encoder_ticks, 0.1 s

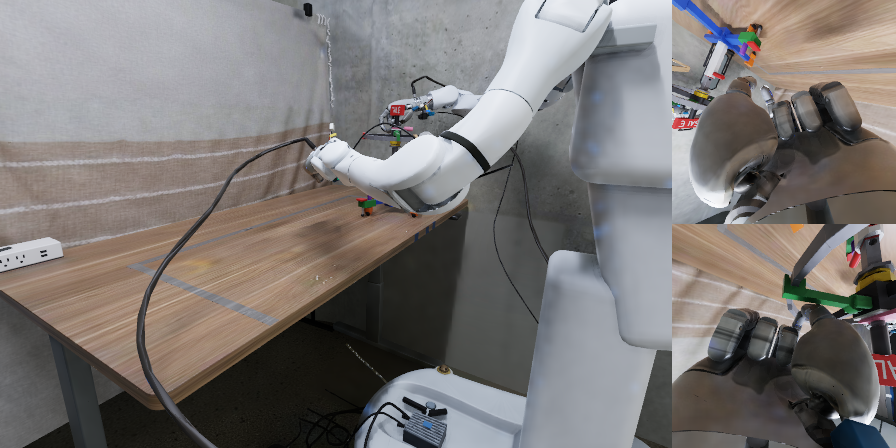R joints -28 -73 -17 -60 9 49 37, 583 -433 295, 21 43 -88, -96 -6 -26, 0, tips -41 -157 227, -41 -161 226, -20 -142 134, 1 -143 131, 21 -149 123. L joints 33 35 38 -99 5 1 -15, 563 -62 180, -10 -75 -65, 99 -14 1, 11, tips -61 154 216, -61 173 216, -32 149 122, -11 151 120, 9 157 112. Camera -16 916 329, 50 -82 -27, -85 -52 0
1734,1222,1857,1367,2153,2604,2473,0,-41,-157,227,-41,-161,226,-20,-142,134,1,-143,131,21,-149,123,2426,2443,2485,926,2111,2064,1876,11,-61,154,216,-61,173,216,-32,149,122,-11,151,120,9,157,112

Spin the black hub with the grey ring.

1676,1197,1880,1345,2162,2602,2428,0,-41,-157,227,-41,-161,226,-20,-142,134,1,-143,131,21,-149,123,2426,2443,2485,926,2111,2064,1876,13,-61,154,216,-61,173,216,-32,149,122,-11,151,120,9,157,112
